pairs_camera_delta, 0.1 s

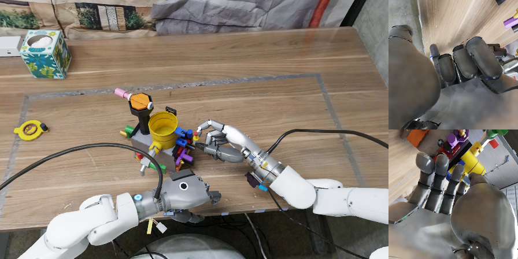R 8 28 847, -94 -12 -31, -7 -84 54, 11, tips -75 153 230, -75 175 229, -92 134 186, -105 129 163, -107 127 139. L 30 203 830, 25 37 90, 64 -76 13, 36, tips -73 138 220, -72 186 220, -36 153 135, -15 153 131, 1 157 123. Camera 876, 0 -55 -84

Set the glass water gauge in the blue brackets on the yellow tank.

R: position x=-10 y=-2 z=-1 rotation rx=-0.1 ry=-0.8 rz=+0.5 grip=-11 thumb thumb_x=+0 thumb_y=+0 thumb_z=+0 ring ring_x=+0 ring_y=+0 ring_z=+0 | L: position x=+0 y=+0 z=+0 grip=+3 thumb thumb_x=+0 thumb_y=+0 thumb_z=+0 index index_x=+0 index_y=+0 index_z=+0 middle middle_x=+0 middle_y=+0 middle_z=+0 little little_x=+0 little_y=+0 little_z=+0
